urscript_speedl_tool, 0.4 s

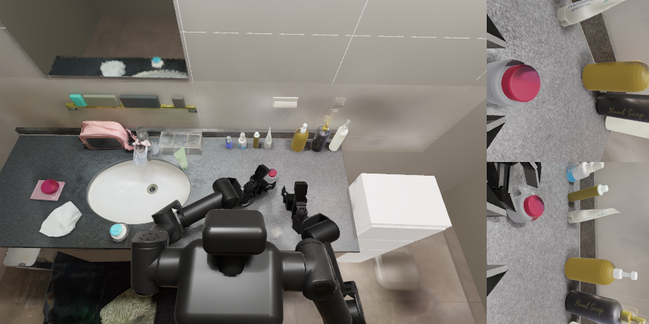R 237 1096 471, 0 54 84, 100 0 0, 51. L 145 1185 569, 56 55 62, 74 0 -67, 70. Camera 1235, 2 87 48, 100 -2 0

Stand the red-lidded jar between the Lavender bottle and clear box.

speedl(in_tool([0.000, 0.000, 0.000, 0.00, 0.00, 0.00]), a=5) # right
rq_move(133) # right
speedl(in_tool([0.001, 0.002, 0.051, 0.00, 0.00, 0.00]), a=5) # left
rq_move(88) # left
